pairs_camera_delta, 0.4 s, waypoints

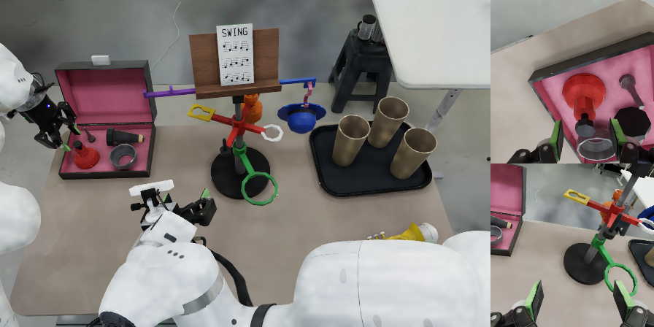R -126 70 810, 15 -48 86, 96 -14 -24, 87. L -517 -68 1094, 25 58 77, 25 -81 53, 58. Camera 982, -1 -54 -84

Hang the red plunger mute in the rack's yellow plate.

R: position x=-56 y=+40 z=+32 rotation rx=+14.1 ry=+5.3 rz=-13.6 grip=+1 | L: position x=+2 y=+5 z=+4 rotation rx=+0.1 ry=-2.7 rz=-4.6 grip=-1
